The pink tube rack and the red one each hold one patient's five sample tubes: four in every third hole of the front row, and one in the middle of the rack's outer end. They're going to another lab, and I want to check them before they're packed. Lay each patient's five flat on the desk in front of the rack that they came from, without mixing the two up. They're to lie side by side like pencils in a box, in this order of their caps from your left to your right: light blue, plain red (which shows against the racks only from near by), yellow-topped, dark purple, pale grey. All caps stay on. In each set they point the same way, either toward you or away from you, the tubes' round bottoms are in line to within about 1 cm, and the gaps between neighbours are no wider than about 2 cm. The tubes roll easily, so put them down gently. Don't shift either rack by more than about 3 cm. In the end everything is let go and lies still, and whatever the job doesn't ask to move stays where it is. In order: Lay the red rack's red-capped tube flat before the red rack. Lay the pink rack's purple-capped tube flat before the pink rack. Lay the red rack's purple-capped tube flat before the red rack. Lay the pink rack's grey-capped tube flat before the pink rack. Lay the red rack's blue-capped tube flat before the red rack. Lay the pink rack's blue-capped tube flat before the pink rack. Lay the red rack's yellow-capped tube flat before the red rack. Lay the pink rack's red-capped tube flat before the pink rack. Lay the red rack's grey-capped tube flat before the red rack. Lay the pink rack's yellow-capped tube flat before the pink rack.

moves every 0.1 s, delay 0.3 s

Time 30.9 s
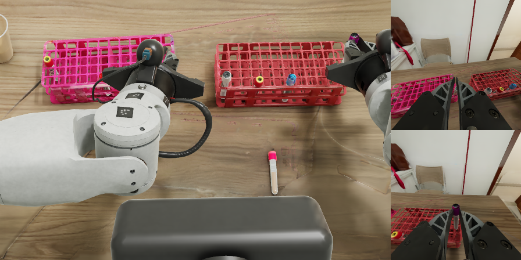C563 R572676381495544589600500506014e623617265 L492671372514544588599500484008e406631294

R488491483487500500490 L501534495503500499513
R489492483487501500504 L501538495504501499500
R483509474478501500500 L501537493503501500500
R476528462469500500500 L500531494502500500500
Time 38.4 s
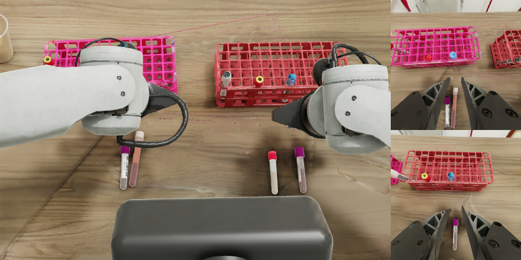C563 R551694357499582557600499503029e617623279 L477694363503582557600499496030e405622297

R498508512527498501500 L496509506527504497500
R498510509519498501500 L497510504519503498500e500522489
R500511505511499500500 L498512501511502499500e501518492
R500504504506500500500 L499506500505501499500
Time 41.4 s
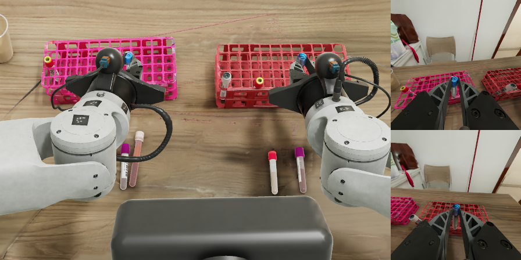C563 R547676367495553585600500506014e618625276 L474677370510553584599500488015e397623286

R482538473467502499504 L470539474467495504500
R482545474467502499500 L469546474467494503500
R484542476469503500490 L472543476469495502500e506508506
R486538476471503500490 L474539476471496503500e508510509
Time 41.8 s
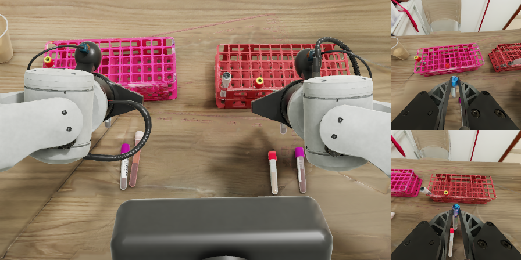C563 R540688353498587550600500504014e612626286 L464688356504586550600500494015e394618284

R491524484479502500504 L482526483479496502500
R494513490486501500500e489490517 L488514489486497501500
R497504497494500500500e495487511 L494505495493499500500
R501499502499500499490 L498501500
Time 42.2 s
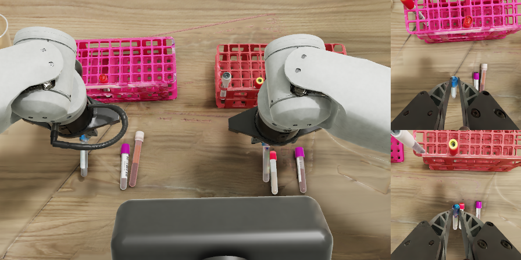C563 R535703343500599514600499501014e603630295 L455702347501599515600499499015e396619286

hold
R499499501500500500504
hold
hold
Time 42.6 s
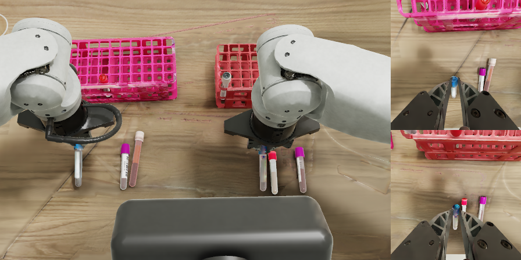C563 R534705341501600505600499501014e601628299 L453705344501600505600499501015e397620288

R500499500500500500490
hold
R500500500500500500504
R500506501 L499507501
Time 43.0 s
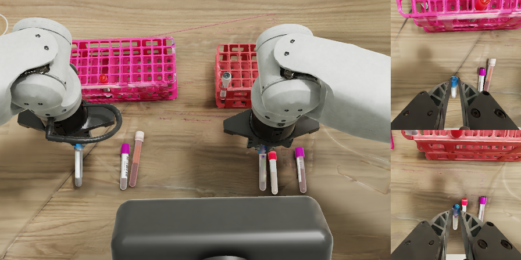C563 R534705342501600505600499501014e601628299 L453705345501600505600499501015e397620288

R500512501 L500513501500499500500
R500517500500499500490 L500517502
R500519501e498495504 L501517504
R500517501499500500504e497493506 L500516503500500500490
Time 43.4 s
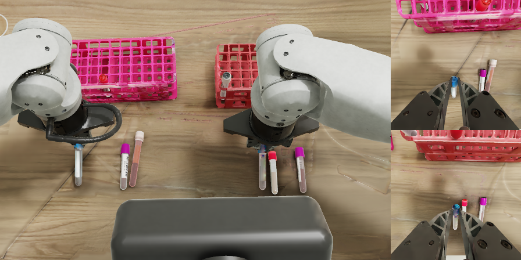C563 R534707342501600505600499500014e600628300 L453707345500600506600500501015e398620288

R502514503 L500516501
R502511501500500500490 L500512499499500500504
R502508500 L500509498
R502506499500500500514 L500506498499500500514
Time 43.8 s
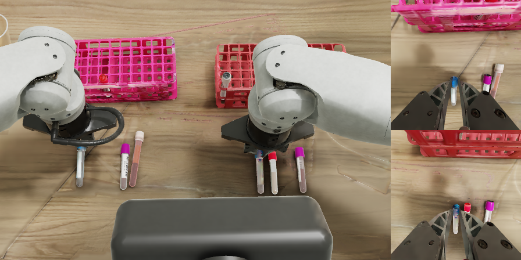C563 R533713343501600505600499501015e599627301 L453712347501600507600499501015e399623290

R502504498500500499506e499493504 L500504498500500500506
R501503498e499492504 L501501499
R500499501
hold
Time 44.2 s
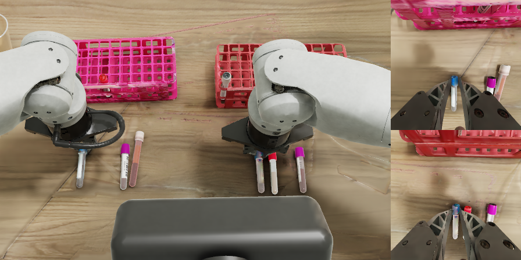C563 R534715343501600505600499501023e599627301 L453715347500600506600500502024e400624290

hold
hold
hold
R500492499 L500491500
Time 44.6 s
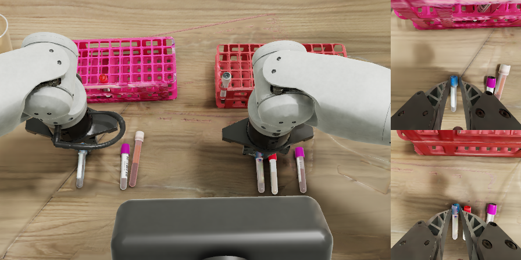C563 R534715343501600506600499501020e599626302 L453715347500600506600499502021e399623290

R499483500 L500482500
R501471506506499500500 L501472506506500500500
R501465510511499500500 L503467509511501500500
R501466516520498500509 L505468514520502500509
R501469521528496500509e518488484 L507471519527502499509
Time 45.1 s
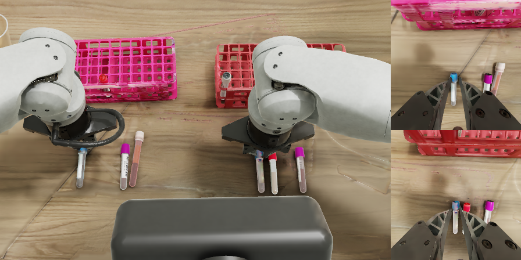C563 R534709343501600508600499502020e601624301 L453709347501600508600499502021e398622288

R500476519531495501505e519495480 L510479516530503498506
R501481519533495501500 L510484517533504498500
R501490517533496502500 L511493514533504498500
R501497516533496502500 L510499513532503498500
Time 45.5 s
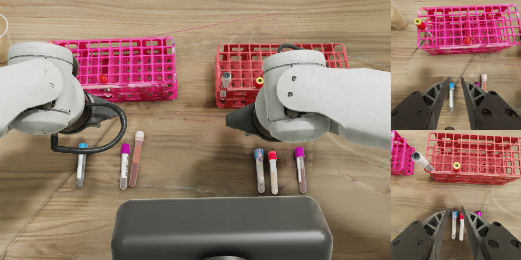C563 R534696353499589545600499505029e607621295 L456696356501589546600499499030e393620282

R502504513529496502500 L510506510529504498500
R502509511526496502500 L510510510526504498500e507528496
R504509510519498501500 L506511507518502498500e508525498
R503510505512498501500e497517494 L505512502512501498500
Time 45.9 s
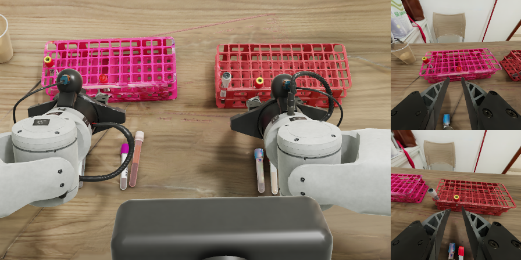C563 R533691362490555583599500511029e611625289 L460691365505554584600499494030e392625276

R501504504506499501500e499511495 L503506502506501500500
R503504500 L500506499
hold
hold
